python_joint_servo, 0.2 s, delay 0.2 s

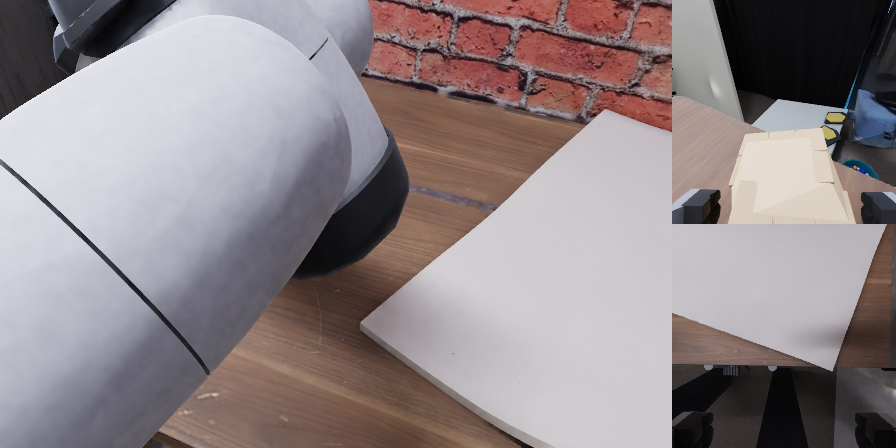R joints 0 -37 1 -159 -1 120 46, 326 -248 301, -2 -3 -100, 1 -100 3, 78. L joints -18 74 56 -89 -7 135 -54, 565 646 50, -34 68 -65, 89 45 0, 77. Camera 73 54 546, 69 30 -66, 40 -92 0
right.servo_j([0.006, -0.654, 0.016, -2.778, -0.020, 2.100, 0.802])
right.gripper.move(0.078)
left.servo_j([-0.311, 1.299, 0.969, -1.559, -0.125, 2.360, -0.944])
left.gripper.move(0.077)

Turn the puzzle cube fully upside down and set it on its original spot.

left.servo_j([-0.190, 1.059, 0.837, -1.626, -0.237, 2.395, -0.739])
left.gripper.move(0.078)
